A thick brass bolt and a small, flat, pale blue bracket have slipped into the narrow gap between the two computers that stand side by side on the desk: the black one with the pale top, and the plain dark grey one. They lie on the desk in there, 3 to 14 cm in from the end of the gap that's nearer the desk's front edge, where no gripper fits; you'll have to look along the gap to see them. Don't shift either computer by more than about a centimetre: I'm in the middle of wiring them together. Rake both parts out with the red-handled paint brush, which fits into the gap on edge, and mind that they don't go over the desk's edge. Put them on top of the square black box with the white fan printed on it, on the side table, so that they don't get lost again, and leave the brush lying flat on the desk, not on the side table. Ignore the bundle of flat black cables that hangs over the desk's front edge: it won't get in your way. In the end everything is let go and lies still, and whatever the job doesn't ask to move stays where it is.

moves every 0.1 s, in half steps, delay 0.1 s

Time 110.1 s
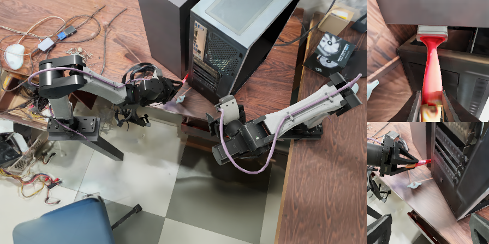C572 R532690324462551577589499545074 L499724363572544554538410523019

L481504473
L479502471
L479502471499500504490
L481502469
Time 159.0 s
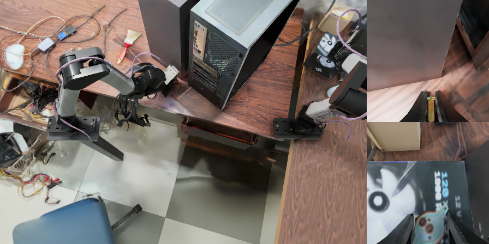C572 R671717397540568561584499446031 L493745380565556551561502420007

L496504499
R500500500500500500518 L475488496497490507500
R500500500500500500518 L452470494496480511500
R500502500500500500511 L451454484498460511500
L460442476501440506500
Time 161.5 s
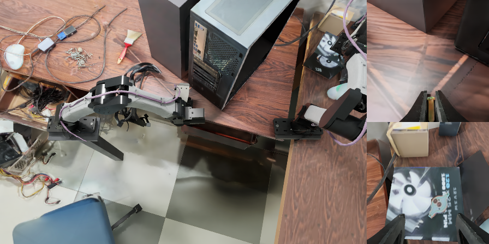C572 R663698392540567562585499447048 L498745361505558581599506490007

L509498503505498491500
L509496503505498493500
L507496503503498493500
L507498503503498493500
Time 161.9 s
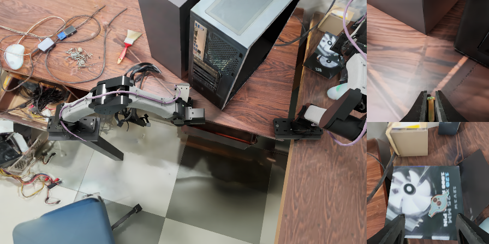C572 R662698392540568562584499446048 L499745361505558582599505491007

L507498503503498493500
L506498501503498493500
L504498501
hold
hold
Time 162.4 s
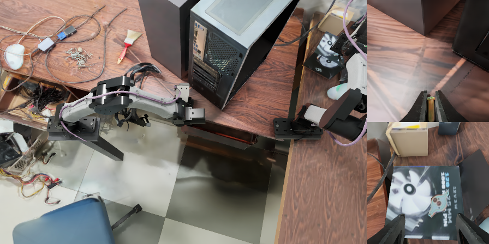C572 R662698392540568562584499446048 L500745362505557582600502492007

hold
hold
hold
R478504479496504501495 L500498500500500500520
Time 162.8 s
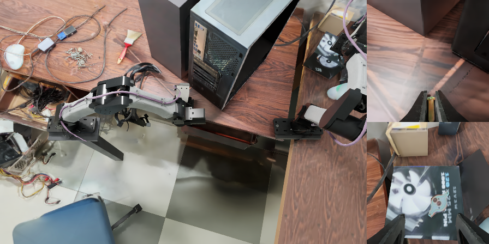C572 R662698392540568562584499447048 L500745362506557582600502492007

R458510456490510504495 L500498500500500500520
R420510434490512504492 L498498500500500500512
R399518420488514502492
R393526419486510502492 L494498499501500504500
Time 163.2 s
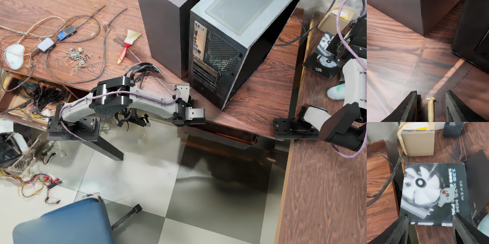C572 R649693388539565565586500449038 L500745362506557582600502492026

R407528420486512500493 L490498500
R426530423488512500500 L493474495499500506500
R433526426489510498500 L494448489499502506500
R443522428491508495500 L486414488498512502500
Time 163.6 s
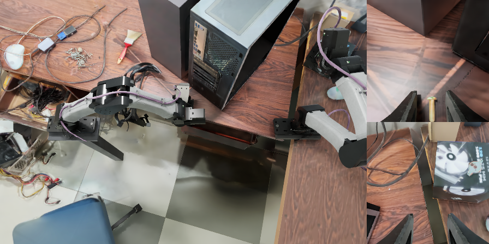C572 R629693380532566568590503456032 L499745361504557582600505492026

R450516431495504495500 L484380489497520494500
R458508434499502494500 L455354495496530490500
R463504437501500496500 L440342504498538486500
R465506437501498496500 L415360510496546490500
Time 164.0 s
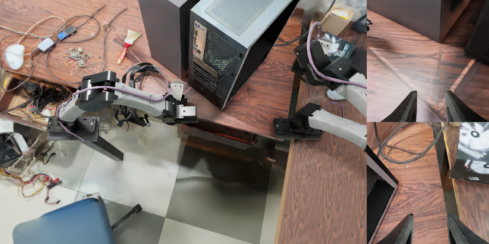C572 R614695371522568570594504467032 L488731359512559580598507481026

R468506441501496494500 L405380512497550494500
R467508439501492494500 L398400519496552499500
R468508441503490493500 L394410522496556501500
R461508438505486495500 L392418522498556500500
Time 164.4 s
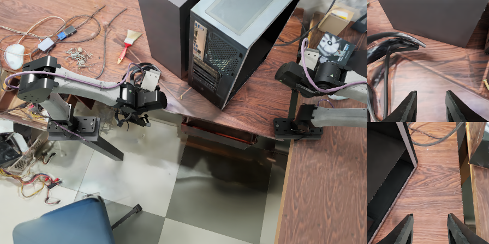C572 R601697361509569572598507482032 L466717362527563573591507460026

R453508437505482495500 L388424523498554498500
R432510424508476497500 L409430525503538491500
R415512415508468499500 L428436528504522487500
R396518402510464496500 L464460514505514491500
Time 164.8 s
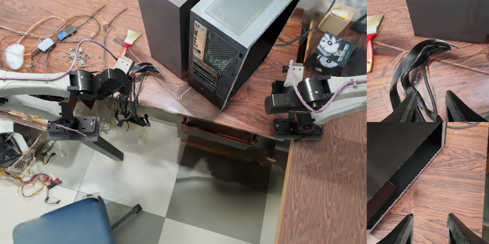C572 R586699346492570571600507504032 L447706368541562567585502447026

R385522398510462496500 L487480504504512497500
R373524398512464498500 L501490496502510500500
R366526401512464500500 L506488497502508498500
R357532433512478498500 L506484499503506495500
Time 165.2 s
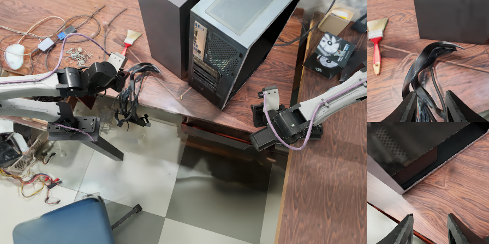C572 R565704327477569569596505527032 L444706369542563566583503444026

R348540463513488496500 L506482501503506493500
R348548513515504491500 L506482501505504493500
R354556551514516489500 L506482501505502493500
R364562582514522487500 L505488503503500493500
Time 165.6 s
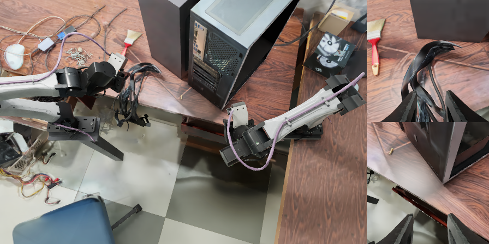C572 R538712323478568570597506525032 L445705368544562565581503442026

R372566595514524486500 L503492504
R386572604511522484500 L502496502
R397576613511520482500
R414576614509516480500
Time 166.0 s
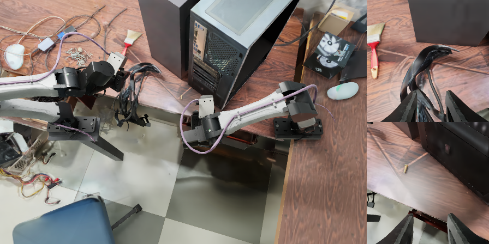C572 R515722337489568572599506510032 L445704368545560565581502442026

R423576610509516478500
R444564587507512481500
R462554565507508483500
R501538540507504479500
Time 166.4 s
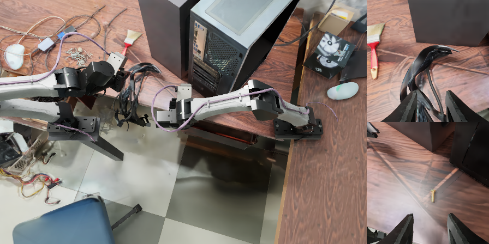C572 R498731352494568573600509499032 L445704368545560565581502442026

R519526519507500479500
R530522511506500477500
R532522511506500477500
R530522511506500477500
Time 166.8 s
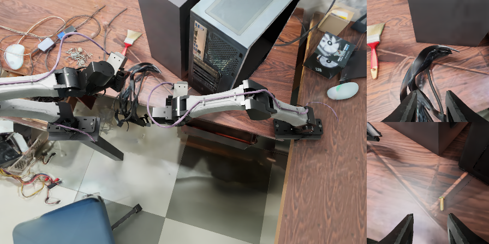C572 R497732354495568573600508499032 L445704368545560565581502442026

R528522511507500479500
R524520510507500481500
R518514509504500487500
R511504506503500493500
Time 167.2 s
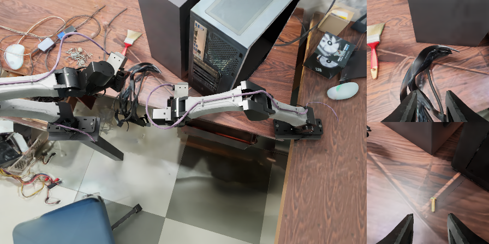C572 R500735354501567574600500499032 L445704368545560565581502442026

R503498504
R502498502
hold
hold
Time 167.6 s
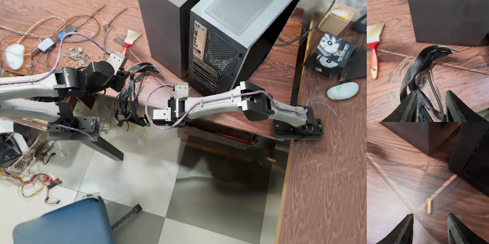C572 R501734354501566575600499500032 L445704368545560565581502442026

hold
R500514510498502500500
R499528520498506500500
R497540529496508503500
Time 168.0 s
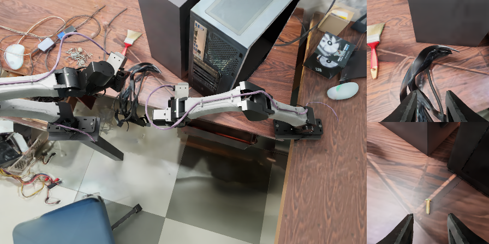C572 R501735355502566575600498499032 L445704368545560565581502442026

R497554533496510503500
R494552523496506503500
R490544514497504505500
R489536506497502507500
